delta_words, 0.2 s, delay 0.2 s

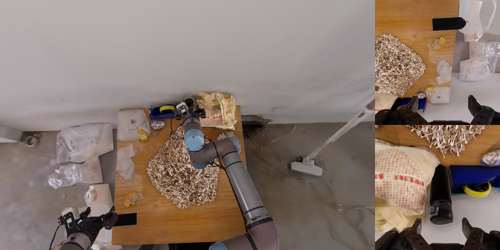R 11 1039 362, -5 70 71, -100 -1 -7, 74. L -330 875 -104, 0 89 46, -100 2 -3, 88. Camera 1280, 0 97 25, 100 0 0

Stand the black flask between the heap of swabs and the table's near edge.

R left 4 down 11 away 12 cw 1 close 5
